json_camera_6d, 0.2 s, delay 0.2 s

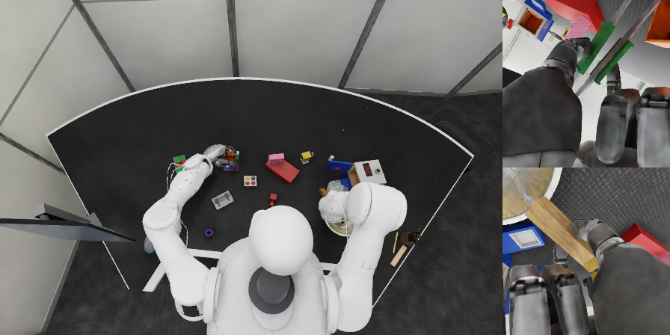R 352 134 1228, 2 41 91, -68 67 -29, 18, tips -49 -83 194, -47 -110 194, -28 -79 95, -8 -80 88, 11 -86 81. L -76 -44 1310, 73 29 61, 2 -92 40, 28, tips -49 81 190, -48 118 191, -26 85 90, -5 87 85, 13 92 75. Camera 1293, 0 -40 -92
{"right": {"position": [0.352, 0.134, 1.228], "rotation": [0.734, 0.615, -0.289, -0.679, 0.675, -0.289], "gripper": 0.018, "thumb": [-0.049, -0.083, 0.194], "index": [-0.047, -0.110, 0.194], "middle": [-0.028, -0.079, 0.095], "ring": [-0.008, -0.080, 0.088], "little": [0.011, -0.086, 0.081]}, "left": {"position": [-0.076, -0.044, 1.310], "rotation": [-0.678, 0.283, 0.679, 0.020, -0.915, 0.402], "gripper": 0.028, "thumb": [-0.049, 0.081, 0.190], "index": [-0.048, 0.118, 0.191], "middle": [-0.026, 0.085, 0.090], "ring": [-0.005, 0.087, 0.085], "little": [0.013, 0.092, 0.075]}}

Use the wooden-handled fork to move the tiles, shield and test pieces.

{"right": {"position": [0.363, 0.137, 1.208], "rotation": [0.730, 0.664, -0.161, -0.679, 0.676, -0.287], "gripper": 0.000, "thumb": [-0.049, -0.083, 0.194], "index": [-0.047, -0.110, 0.194], "middle": [-0.028, -0.079, 0.095], "ring": [-0.008, -0.080, 0.088], "little": [0.011, -0.086, 0.081]}, "left": {"position": [-0.076, -0.043, 1.310], "rotation": [-0.678, 0.283, 0.679, 0.020, -0.915, 0.402], "gripper": 0.030, "thumb": [-0.049, 0.081, 0.190], "index": [-0.048, 0.117, 0.191], "middle": [-0.026, 0.085, 0.090], "ring": [-0.005, 0.087, 0.085], "little": [0.013, 0.092, 0.075]}}
